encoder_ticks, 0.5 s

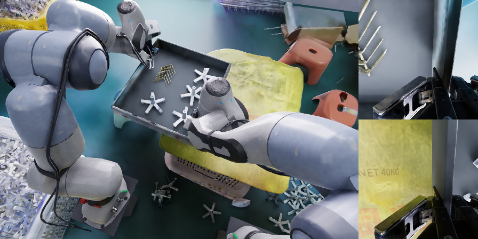R joints 25 4 15 -142 -9 150 53, 381 14 499, 9 1 -100, 10 99 2, 10. L joints 15 22 -8 -118 -2 155 16, 650 391 499, 25 -2 -97, 10 99 0, 10. Camera 6 3 1322, 40 13 -91, 35 -94 1
2333,2090,2223,437,1950,3750,2656,10,2222,2299,1962,706,2026,3808,2234,10

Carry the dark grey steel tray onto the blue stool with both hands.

2439,2247,2243,665,1878,3638,2870,0,2324,2398,1948,860,1988,3732,2410,0
